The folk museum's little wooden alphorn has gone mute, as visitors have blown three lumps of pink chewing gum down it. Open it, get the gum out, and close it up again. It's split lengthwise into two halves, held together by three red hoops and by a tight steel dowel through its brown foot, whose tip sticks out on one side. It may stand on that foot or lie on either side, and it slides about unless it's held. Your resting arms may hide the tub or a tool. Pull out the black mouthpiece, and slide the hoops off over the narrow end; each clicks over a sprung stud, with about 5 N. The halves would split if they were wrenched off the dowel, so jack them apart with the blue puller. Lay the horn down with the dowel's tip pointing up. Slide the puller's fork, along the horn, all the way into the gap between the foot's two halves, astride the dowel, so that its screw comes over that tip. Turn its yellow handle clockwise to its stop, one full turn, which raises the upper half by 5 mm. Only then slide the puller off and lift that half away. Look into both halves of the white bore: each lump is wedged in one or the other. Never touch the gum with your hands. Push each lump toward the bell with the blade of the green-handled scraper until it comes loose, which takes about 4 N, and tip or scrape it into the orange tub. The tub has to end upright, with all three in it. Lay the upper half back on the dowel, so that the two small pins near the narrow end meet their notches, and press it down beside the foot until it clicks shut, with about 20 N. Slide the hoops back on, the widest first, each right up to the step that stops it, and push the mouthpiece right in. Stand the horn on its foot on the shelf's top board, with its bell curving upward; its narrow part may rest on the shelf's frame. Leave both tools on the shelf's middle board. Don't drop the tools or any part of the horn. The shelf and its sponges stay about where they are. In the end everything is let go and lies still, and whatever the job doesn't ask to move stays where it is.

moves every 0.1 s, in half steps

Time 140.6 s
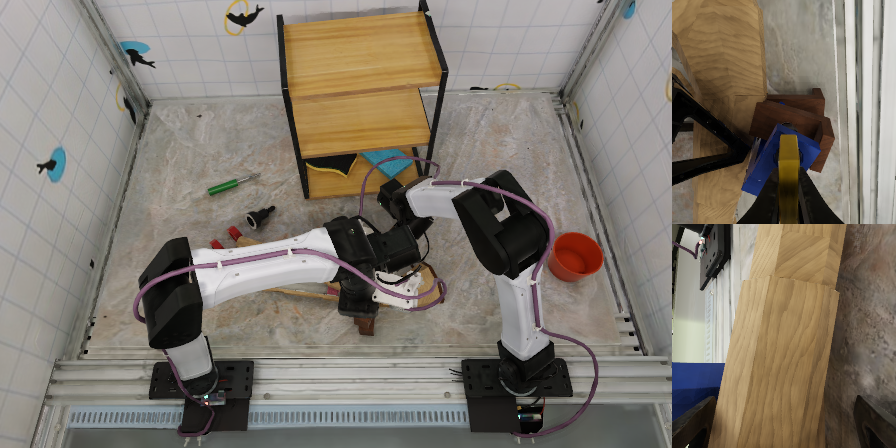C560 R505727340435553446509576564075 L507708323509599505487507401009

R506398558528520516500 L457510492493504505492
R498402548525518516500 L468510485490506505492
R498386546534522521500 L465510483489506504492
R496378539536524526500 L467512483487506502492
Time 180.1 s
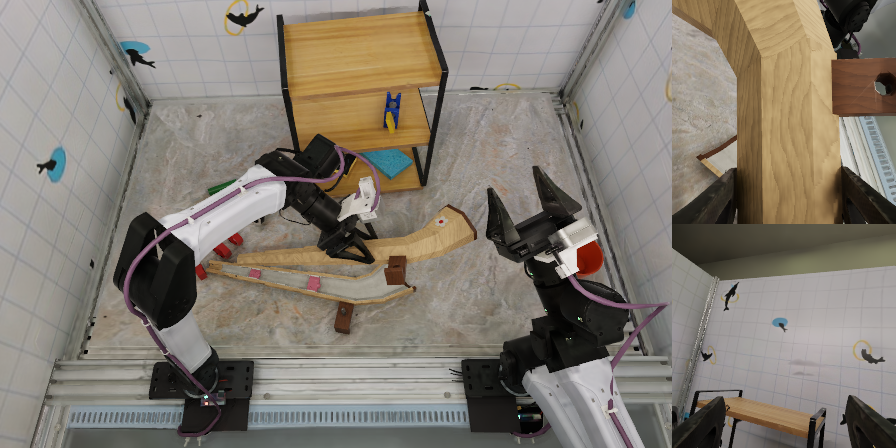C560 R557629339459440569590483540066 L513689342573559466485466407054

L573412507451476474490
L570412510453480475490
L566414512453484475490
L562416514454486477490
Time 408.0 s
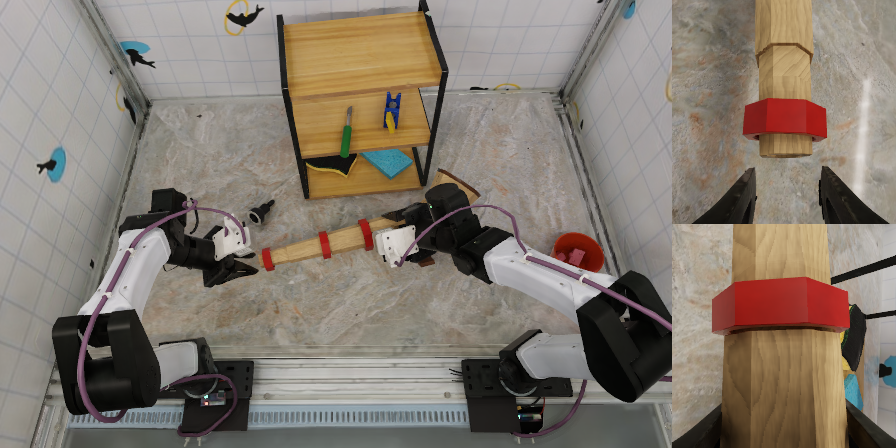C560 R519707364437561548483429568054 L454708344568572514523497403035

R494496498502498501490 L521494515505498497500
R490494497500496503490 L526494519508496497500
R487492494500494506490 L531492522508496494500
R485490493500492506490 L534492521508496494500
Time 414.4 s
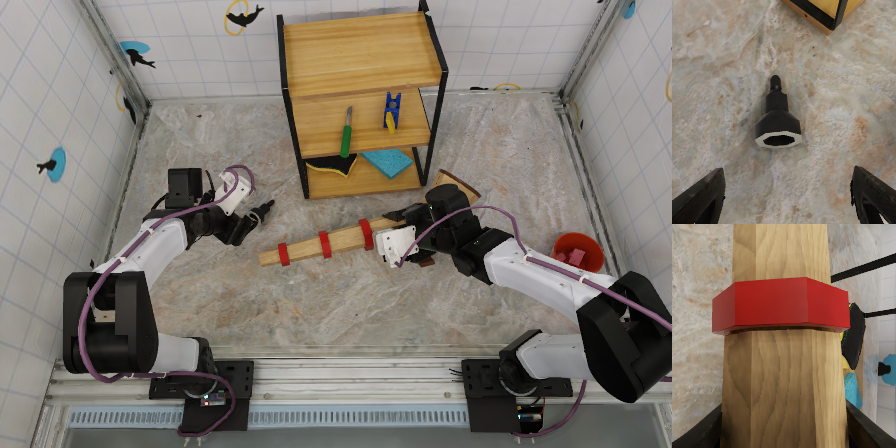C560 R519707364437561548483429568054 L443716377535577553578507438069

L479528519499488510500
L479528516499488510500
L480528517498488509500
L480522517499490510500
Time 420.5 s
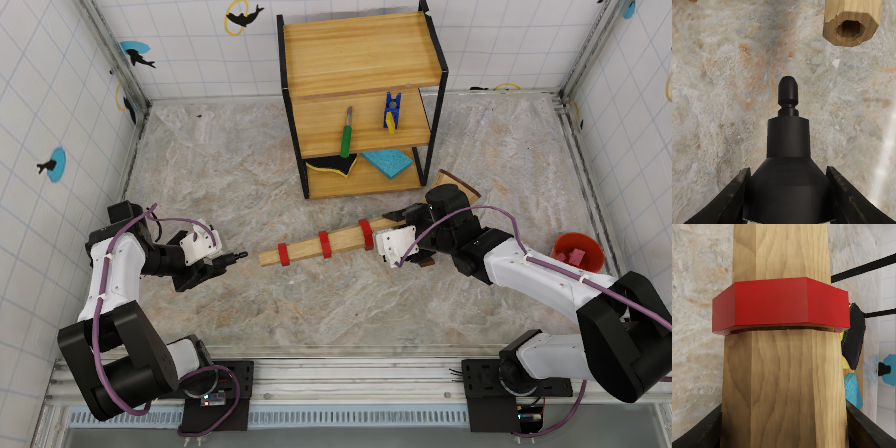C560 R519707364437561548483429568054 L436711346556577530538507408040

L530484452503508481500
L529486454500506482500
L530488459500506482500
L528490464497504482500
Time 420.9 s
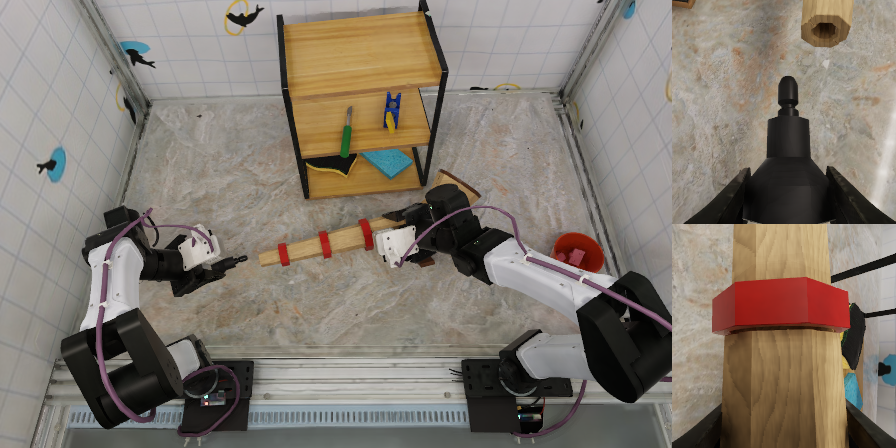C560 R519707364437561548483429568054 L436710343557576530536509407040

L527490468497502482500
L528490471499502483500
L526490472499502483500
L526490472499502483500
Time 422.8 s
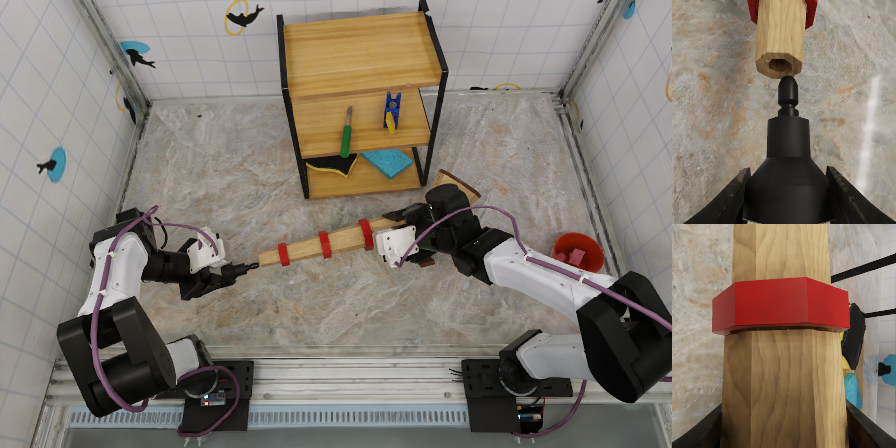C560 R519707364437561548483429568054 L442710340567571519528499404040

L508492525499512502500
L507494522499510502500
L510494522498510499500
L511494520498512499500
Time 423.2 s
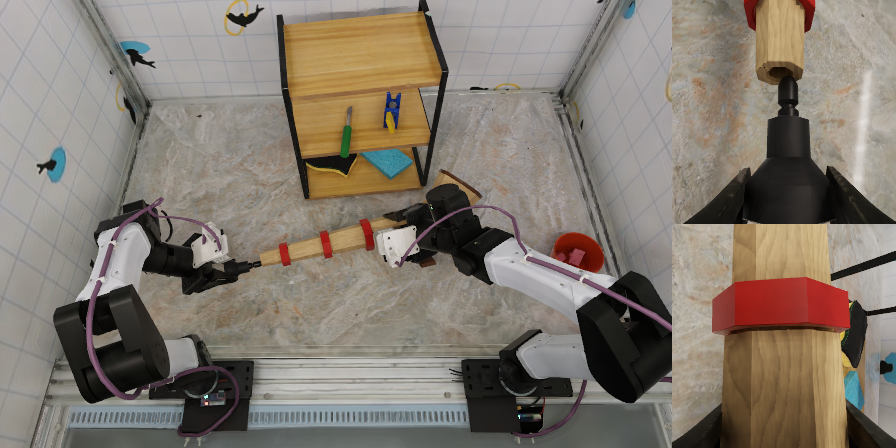C560 R520707364438562548483429569054 L443710341567572514524497403040

R496496502 L514492520500510497500
R494494500 L511490518503508497500
R494494500 L511488515503506497500
R494494500 L511488515502504494500
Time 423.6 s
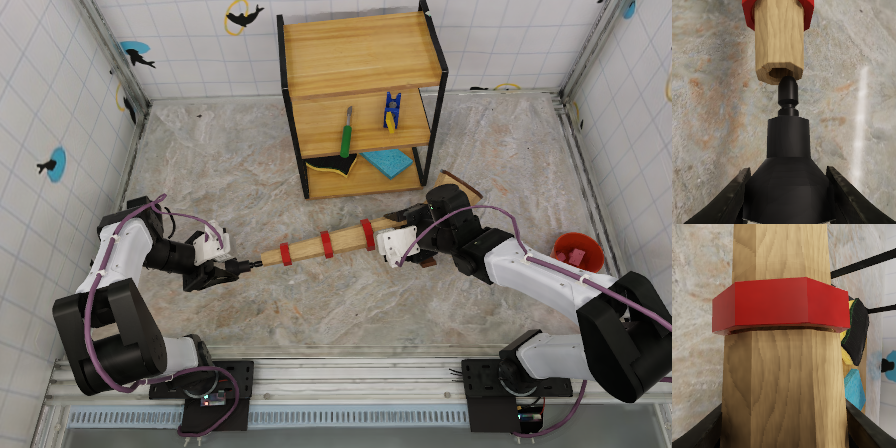C560 R520708364439562549483430569054 L444710342567573512521497402040

R493494499 L512488513502504494500
R494494500 L512488513502504494500
R493494499 L511488512502502494500
R493494499 L511488509502502494500
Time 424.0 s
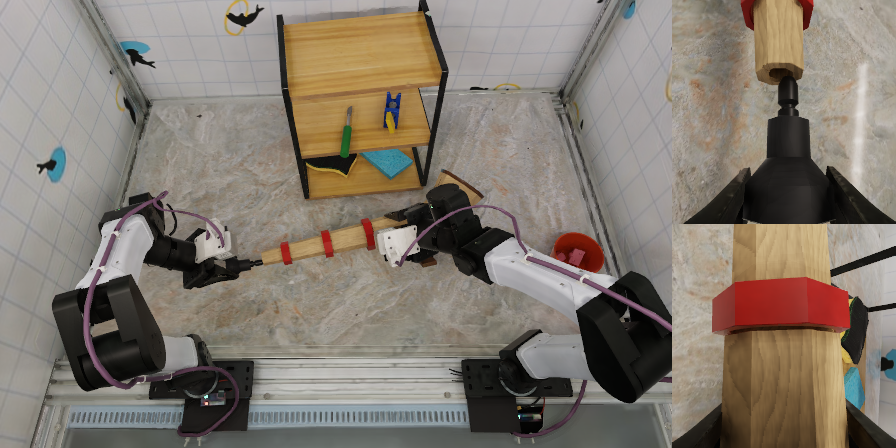C560 R521708364439562549484429569054 L444710343566574511520497402040

R491494498 L510488506504500493500
R491494498 L509490505502500491500
R491494498 L509490505502500491500
R491496498 L509490505502500491500
R491496498 L509490505502500491500
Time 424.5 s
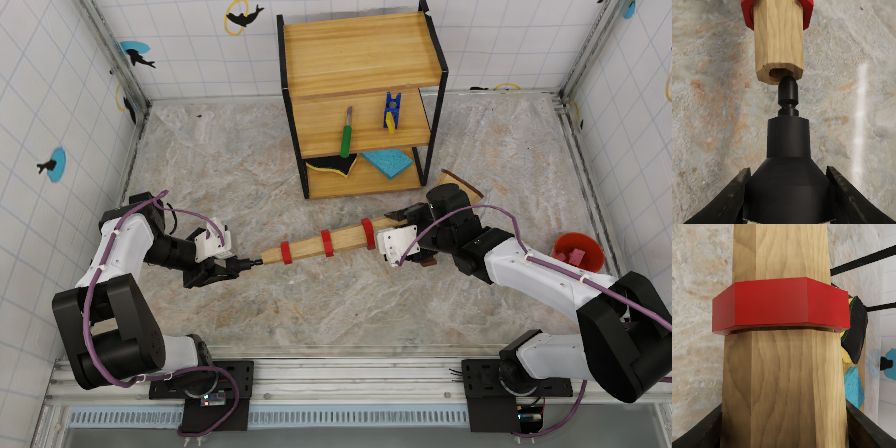C560 R521708365439562549484429569054 L444710343566574511519497402040

R491496498 L510490503502500494500
R493496496 L509490502502500494500
R493496496 L509490502502500494500
R493496496 L509490502502500494500
R493496496 L509490502502500494500
R493496496 L509490502502500494500
R493496496 L504490501504496493500
R493496496 L500490500505494494500
R493496496 L495488496505490494500
R493496496 L491488495507486495500
R494498495 L488490492508486497500
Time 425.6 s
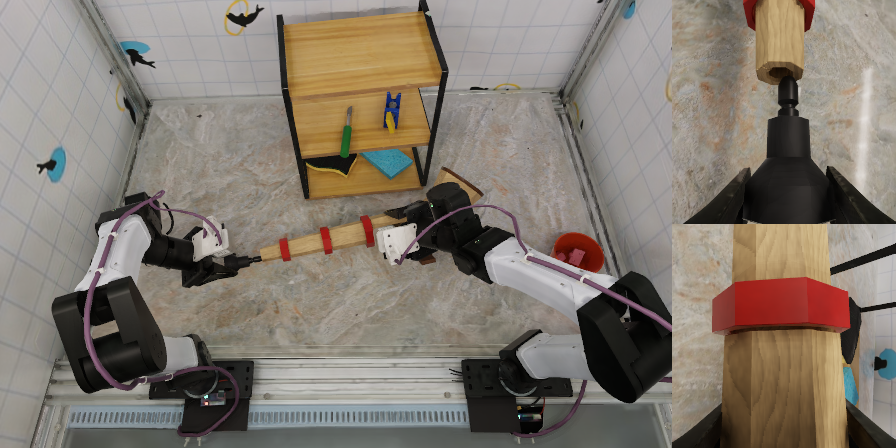C560 R520706366438560551485428567054 L443709344567572515522499403040

R497504492 L488498487506486500500
R499510489494496498490 L485504484503486500500
R499512489494496498490 L489506485500490500500
R501512490495498496490 L489508488499492502500
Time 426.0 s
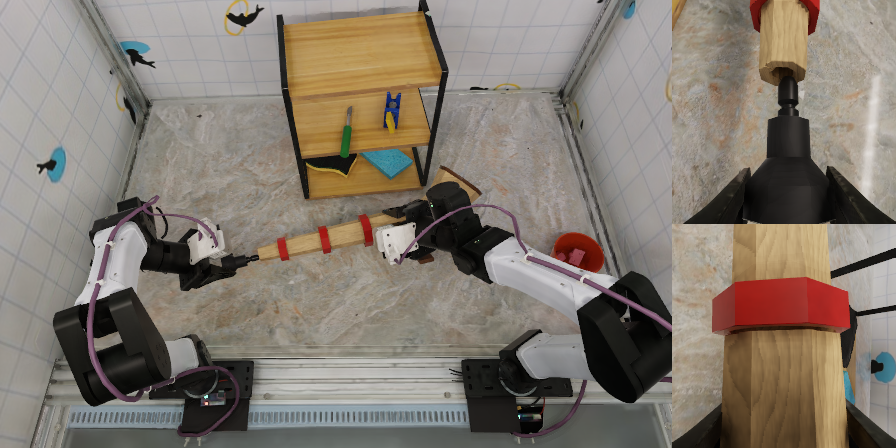C560 R519705365437559550485427567054 L442707343568571519526501403040

R502512491495498496490 L491510489499494504500
R504512493495498496490 L492510491499494504500
R504512493495498496490 L492510491499494504500
R504512493 L491510492499494504500
R502510494 L491508495
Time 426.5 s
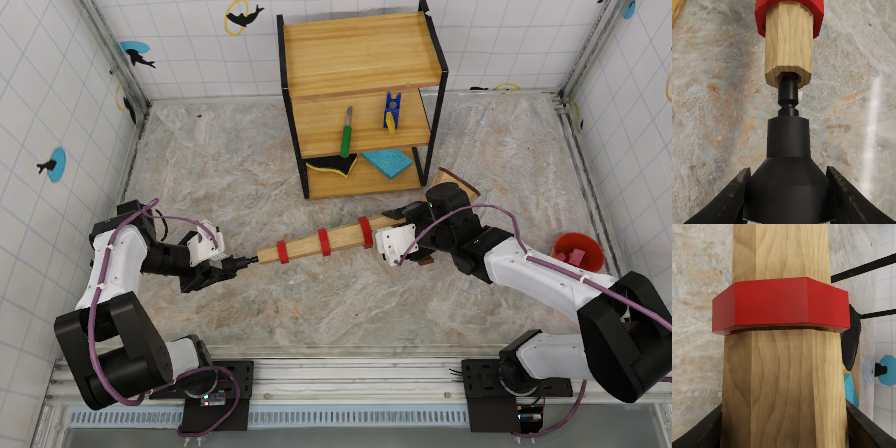C560 R519706364436560548484428568054 L443707342568570520527501404040

R504508498 L490508497
R509506505 L487510500499498507500
R509506505 L489508501499498507500
R509506505 L490508502499498507500
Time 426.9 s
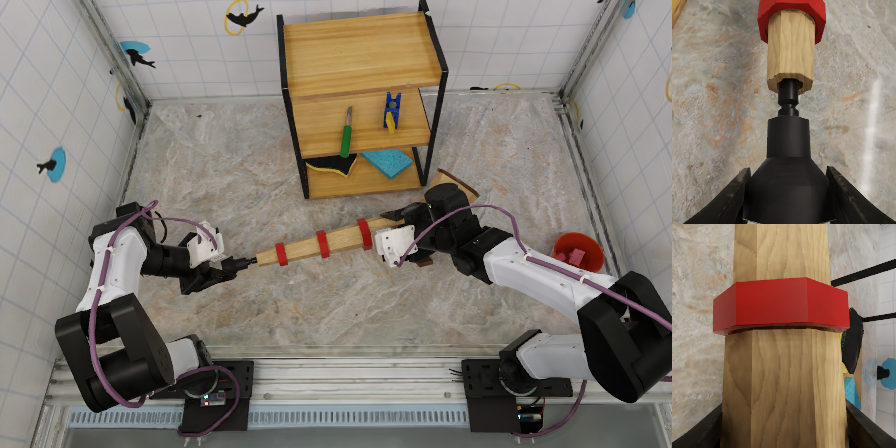C560 R518706364436560548483429568054 L443707342569570520528500404040

R509506505 L490508502499500507500
R509506505 L490508502500500506500
R509506505 L490508502500500506500
R508504507 L493506502
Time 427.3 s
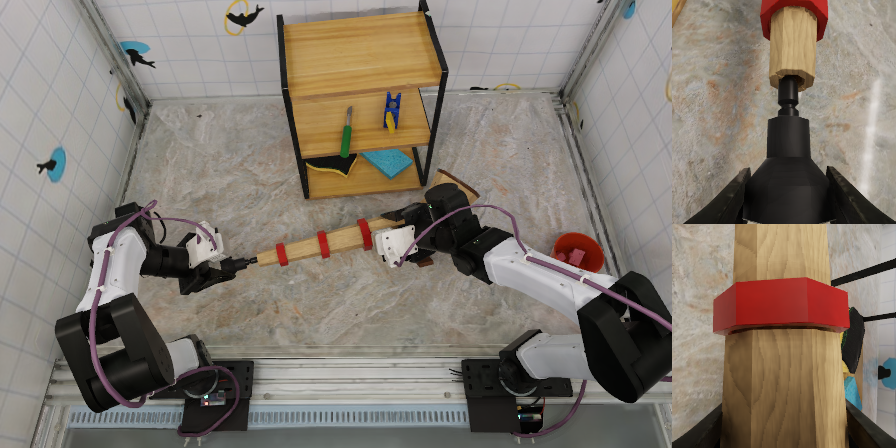C560 R519706364436561547483429568054 L442708342568571521529500404040

R506504505 L494506500
R503500505 L499504502
R502498507
R502496510502506501490 L501502496
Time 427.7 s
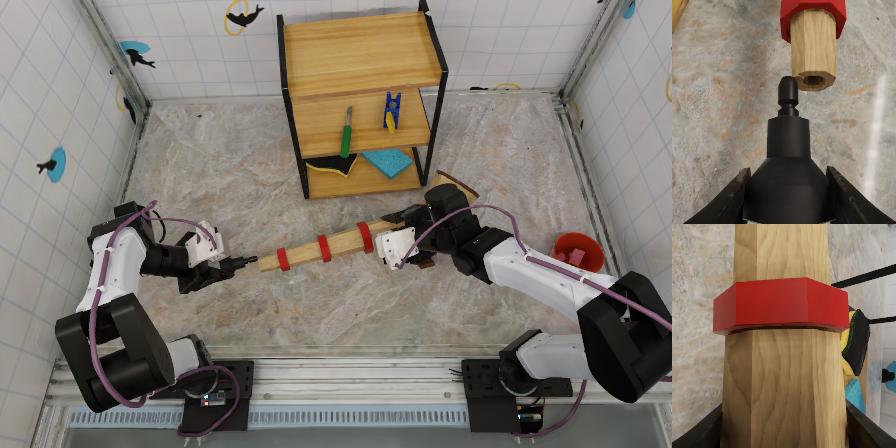C560 R519707363436562546481430568054 L441708343567571522529502404040

R502496510502506501490 L501502496
R502496510502506501490 L502502494
R502496510502506501490 L502502494
R501496508502506501490 L502502494
R501496508502506501490 L501500496
R501496508 L501500496
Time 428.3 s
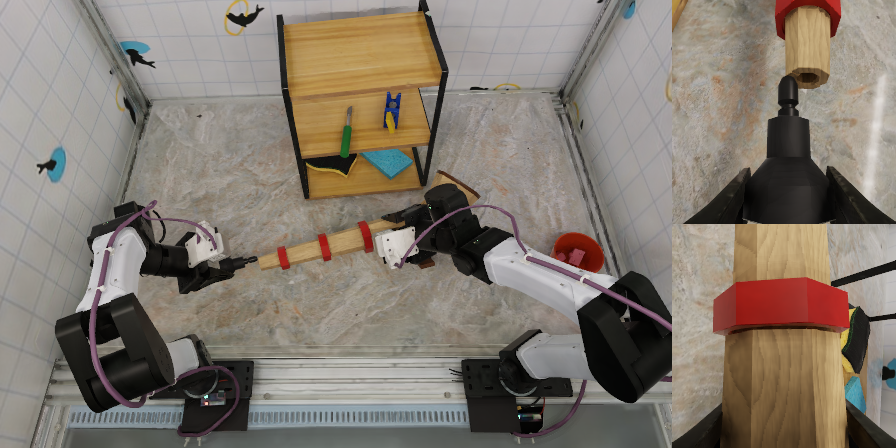C560 R519707363437562547482430569054 L441708343566572522529502404040

R501496508 L501500496
R499496507 L501500496
R499496504 L503500497
R497496503
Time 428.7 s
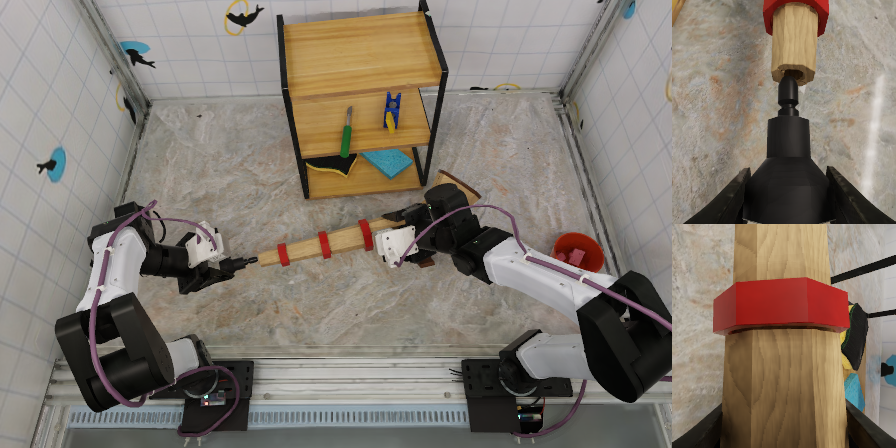C560 R519707364437562548483429569054 L441708342567572521529502404040

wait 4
L502500501
L502502501498502499500
L503502503
L505502504497504500500
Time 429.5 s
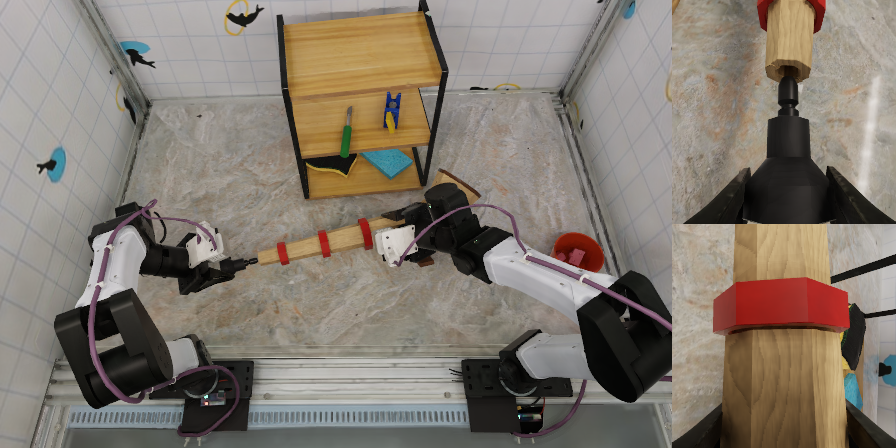C560 R519707364437561548483429569054 L442709342567571519528499404040

L506500505497506500500
L508500507497506500500
L505496510
L505492512502506501500
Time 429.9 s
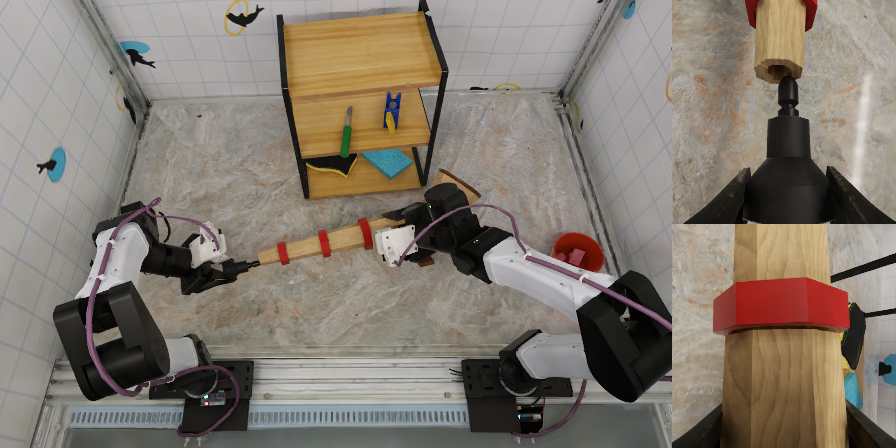C560 R519707364438561548483429569054 L443710341568572515526496403040

L507490514503506500500
L510490513501506498500
L512490513503508497500
L515490513503508497500
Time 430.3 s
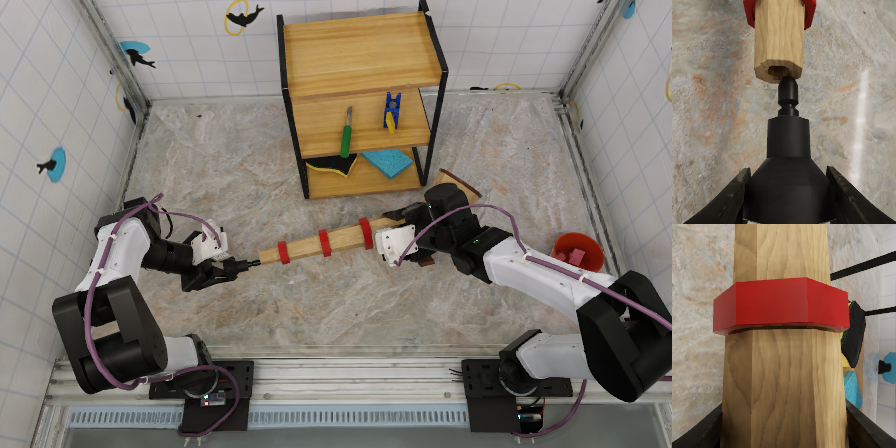C560 R520707364438562549483429568054 L443711342567573513523495403040

L518490513501508496500
R497498497 L519488511502508494500
R497498497 L518488510502506494500
R497496497 L516486509504504493500
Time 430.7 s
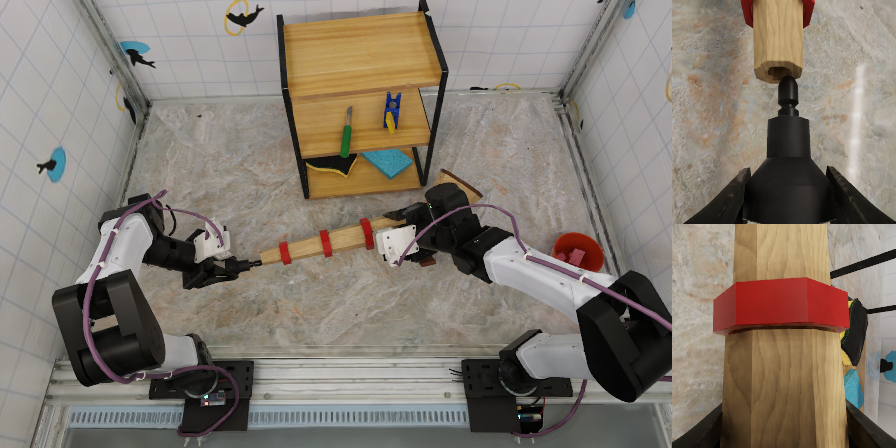C560 R520707364439562549483429569054 L443711343567574510520495402040

R494496498 L516484509504502493500
R494496498 L516484509505502491500
R494496498 L516484509505502491500
R494496498 L515486507505502491500
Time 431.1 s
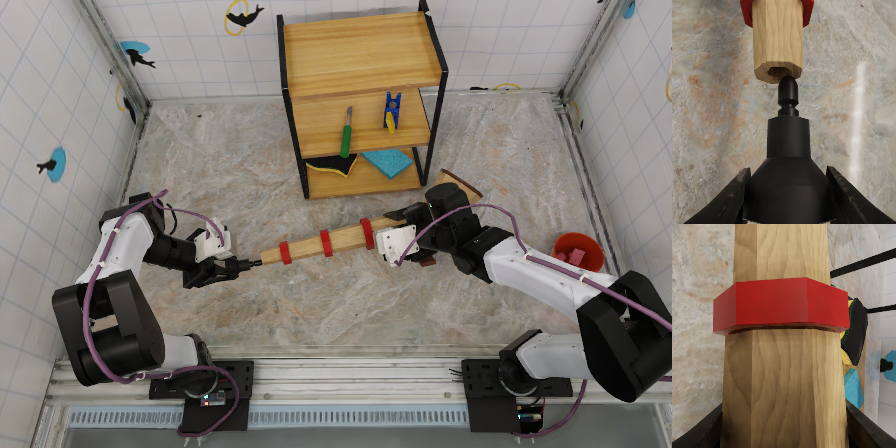C560 R520707364439562549483429569054 L443711343566574510520495402040

R494496498 L515486507503500490500
R494496498 L513486506502500491500
R494496498 L513486503502500491500
R493496496 L513488503501500490500
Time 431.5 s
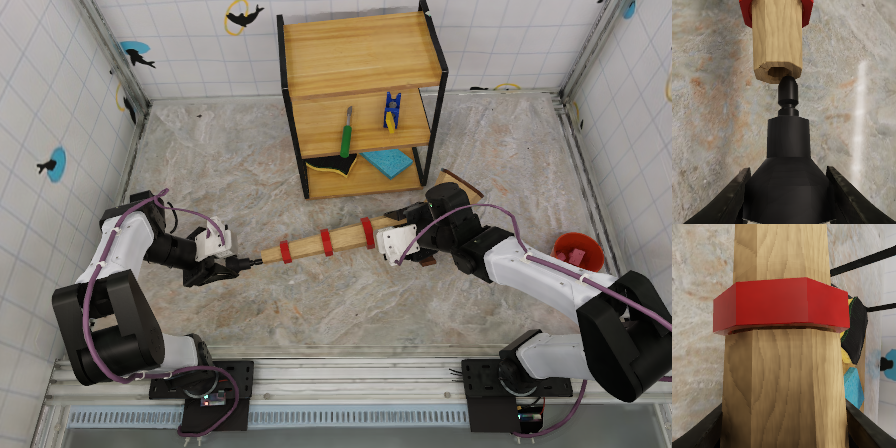C560 R520707365439562549483429569054 L443711344566575510519496402040

R493496496 L513488500501500490500
R493496496 L511488502501498490500
R493496496 L513488500501498490500
R493496496 L513488500501498490500
R493496496 L511488502501498490500
R493496496 L511488502501498490500
R493496496 L513488500501498490500
R493496496 L511488502501498490500
R493496496 L511488502501498490500
R493496496 L508488499502496491500
R493496496 L507488498502494491500
R493496496 L501488496503492490500
R493496496 L498488493505488491500
R493496496 L495488490505486491500
R495500493 L495492488504488495500
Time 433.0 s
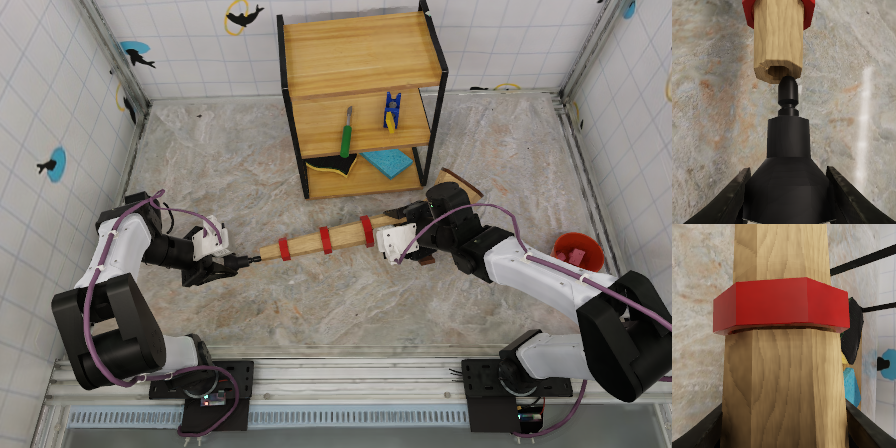C560 R520706365438561550485429568054 L443709344567573514522498402040

R497502492 L496498486501490496500
R499506492 L498502487500492497500
R499506492 L498504487498494496500
R499506492 L498504490500494497500
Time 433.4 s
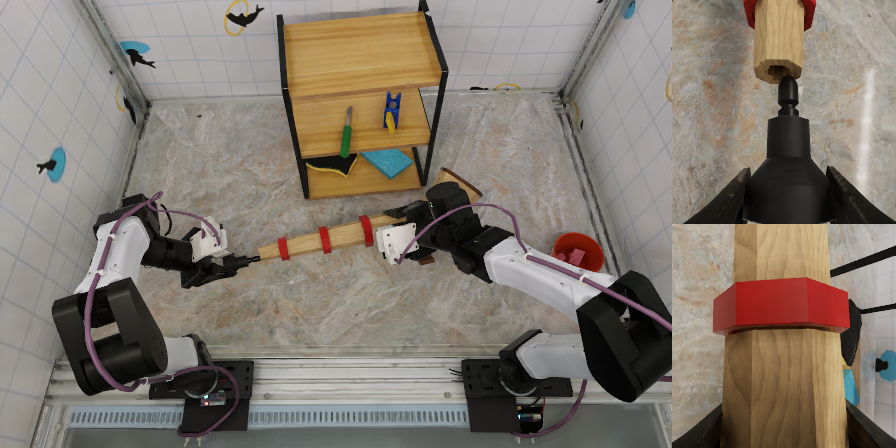C560 R520706365438560550485428568054 L443709344567572515524499403040

R501506493 L498504490498494499500
R501506493 L499502492
R502506494 L498502496
R501506496
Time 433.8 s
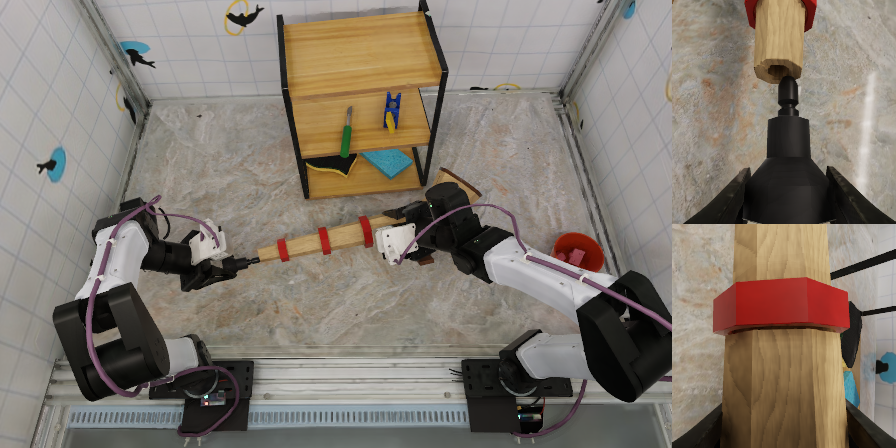C560 R519706365437560549485428568054 L443709343568572517525499403040

R503506497
R503506497
R503504497
R503504497
R503504497
R503504497
R503504497
R503504497
R503504497
R503504497
R503504497 L497500503
R503504497 L497498503
R503504497 L496498505
R503504497 L495496506502498501500
L493496508
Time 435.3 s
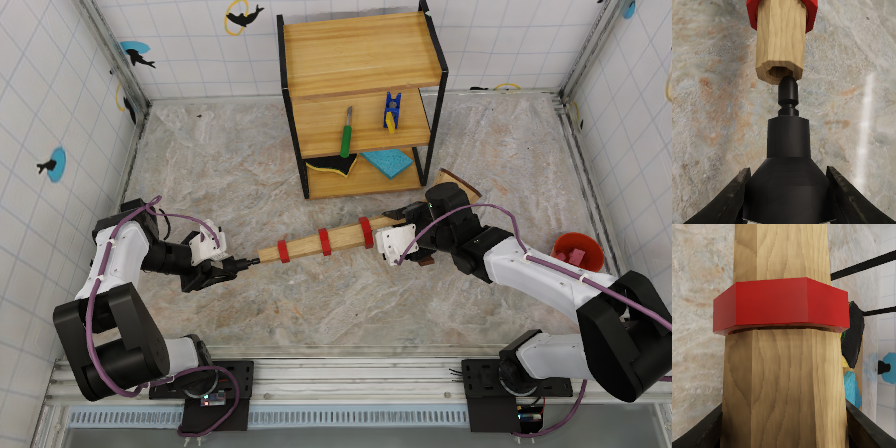C560 R519707364438561549484429569054 L443709342568572516526498403040

L493496508
L495496506
L495496506
L496496507
L496496507
L496496507
L496496507
L496496507
L496496507
L496496507
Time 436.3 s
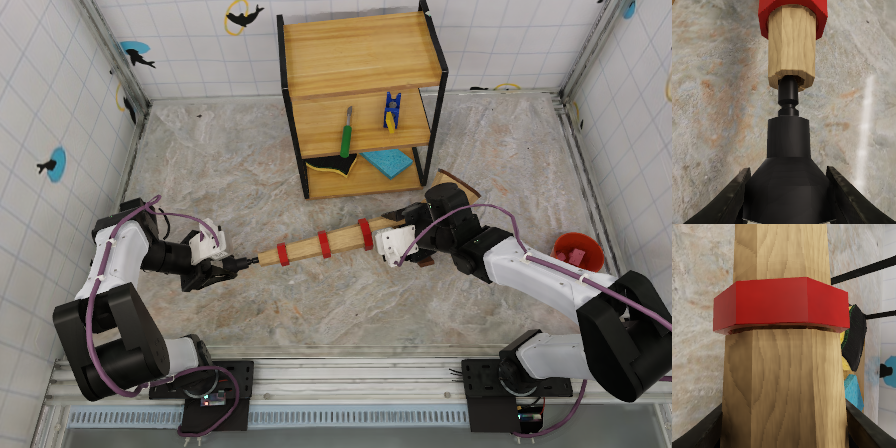C560 R519707364437561547483429569054 L443709343568571516526497403040

R505500504 L495500503
R505500504 L493502505
R503500503 L493502505
R503500503 L498502506503502503500
R505500504 L501502508503504503500
R503502503 L505502510503508503500
R503502503 L508502512502510501500
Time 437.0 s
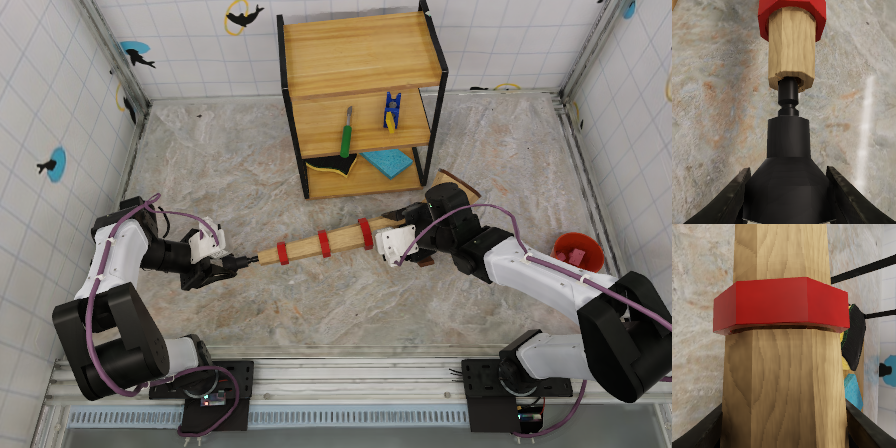C560 R519706364437561548484429569054 L443708343568571516525498403040

R503502503 L509502511502512501500
R502502501 L511504509502512501500
R500502500 L512502508503508500500
R498502499500498500490 L510502506503506500500
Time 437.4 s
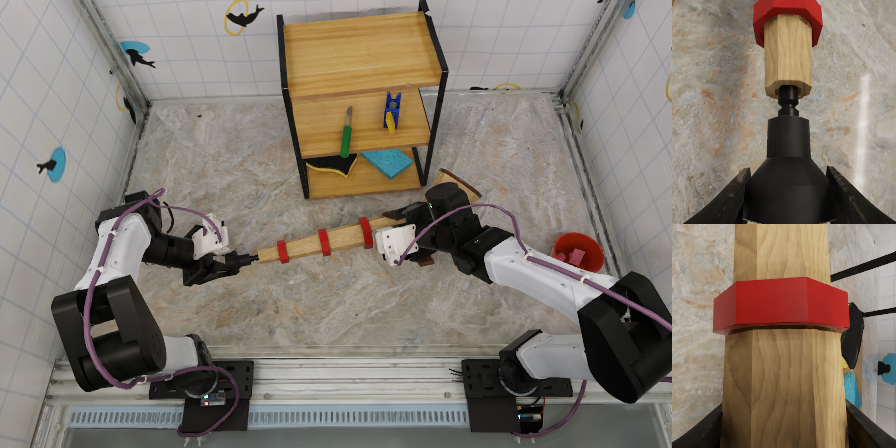C560 R519706364437561549484429569054 L444708344569571513522497402040

R497502497 L512502508504502498500
R494500498502496501490 L515502507504500495500
R493498496 L518502507505500494500
R491498495500494503490 L520502507505500491500
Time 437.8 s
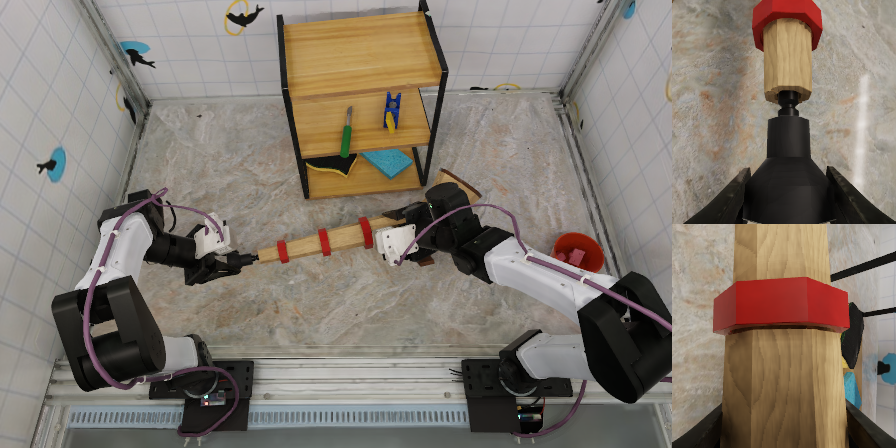C560 R519706364437561549484429568054 L445708345569571513522497402040

R490496494500492503490 L522500505506500490500
R487496491499492504490 L523500504508500488500
R485498490499492504490 L524502502508498488500
R485498487499490504490 L524504502508498488500
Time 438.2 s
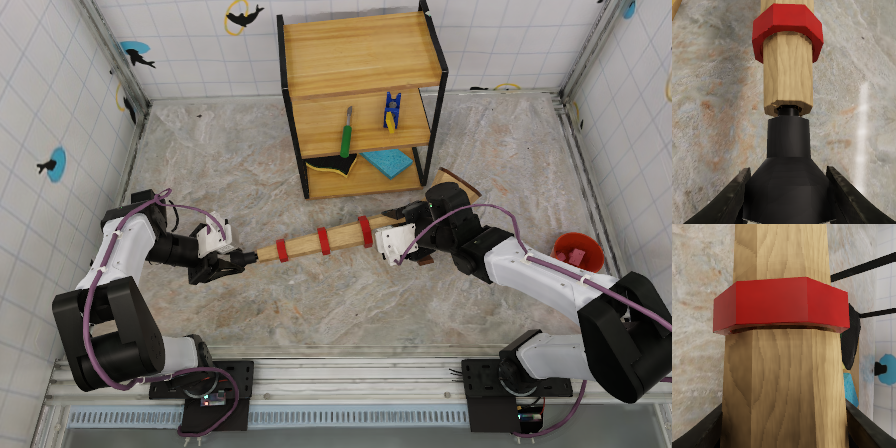C560 R519706365437560549485428568054 L447707345572568514522497403040

R485498487499490504490 L523504501508498491500
R482498487499490504490 L521504500508500491500
R483498486499490504490 L520504498507500492500
R482496487499490504490 L520504498507502492500
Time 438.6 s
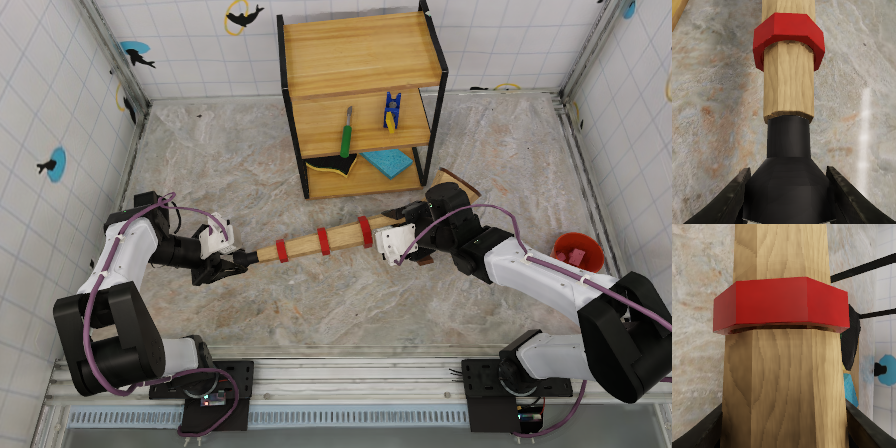C560 R519706365437560549485428568054 L448707345573567516523497403040

R482496487499488504490 L520504498505502491500
R480496486498488506490 L520502496505502491500
R480496486498488506490 L520502496505502491500
R480496486498488506490 L520500496505502491500
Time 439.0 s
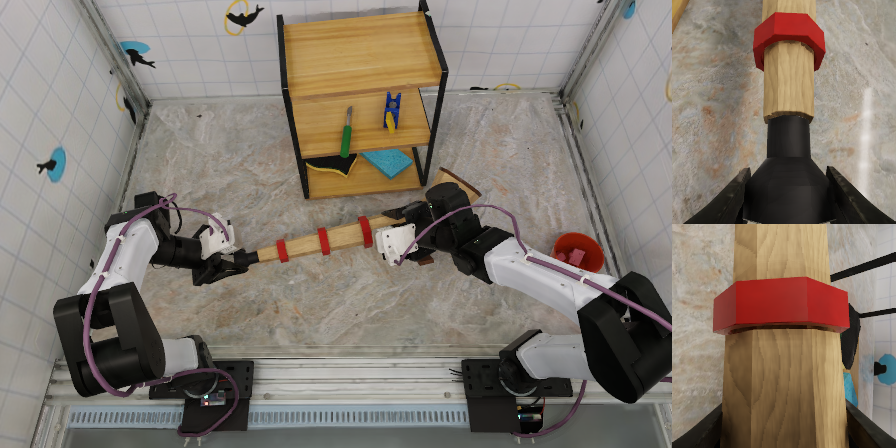C560 R519706365437560549484428567054 L449708345572567516524498403040

R485498487499490504490 L517502496504502493500
R489500491497494503490 L511502496504502495500
R494502495496496502490 L507502498503502497500
R497502497497500500490 L504502498503502500500
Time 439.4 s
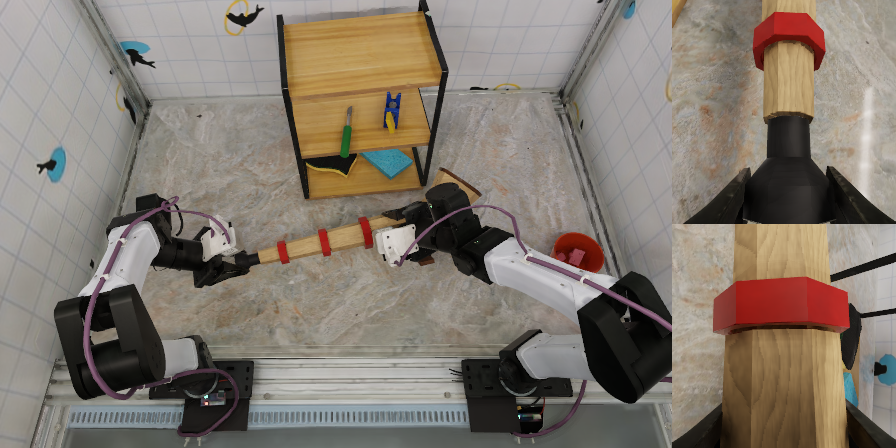C560 R519706365437560549483428567054 L449709345572567516524498403040

R497502497 L504502498
R501504498 L503504500
R503504500497502500490 L501504498502502501500
R503504500 L501504498
R503504500 L501504498
R503504500 L501504498
R503504500 L501504498
R503504500 L501504498
R501504498 L501504498
hold
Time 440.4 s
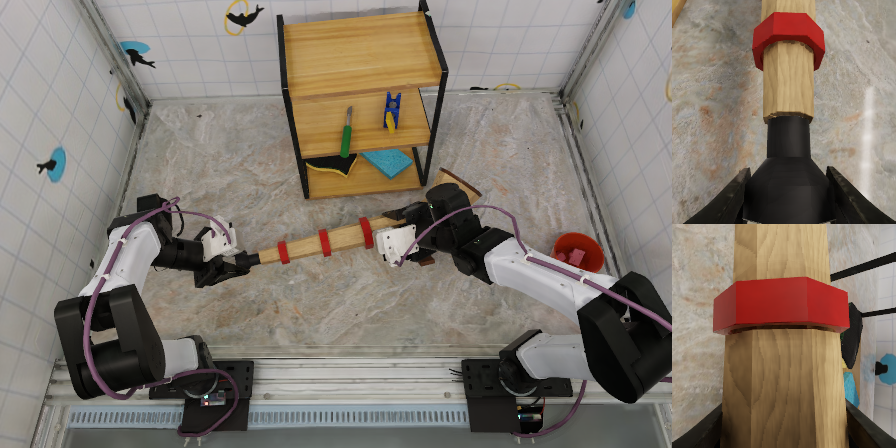C560 R520706364437561549483428568054 L449709345572567517524499403040

hold
hold
hold
L498500499500500500530
L498500499500500500530
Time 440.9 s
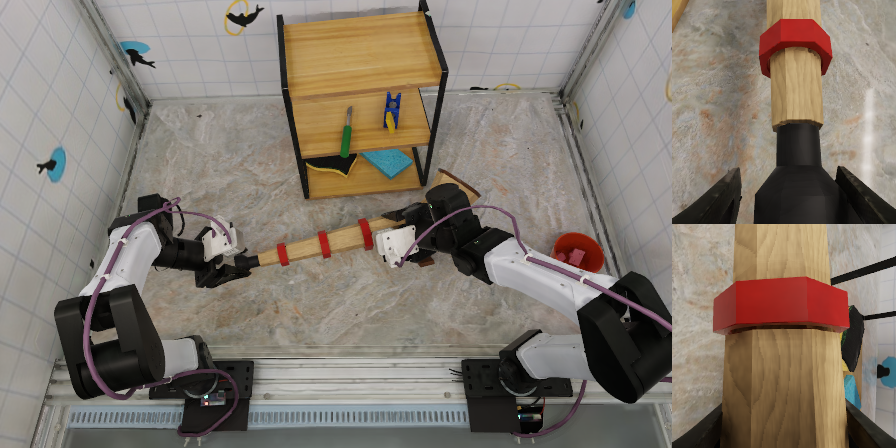C560 R519706363436560547483429568054 L450709345573566517523499403060

R503502503 L497504497499500502518
R511502512501508496490 L493506496
R511502512501508496490 L493506496498498506500
R511502512501508496490 L493506496
R511502512501506496490 L493506496
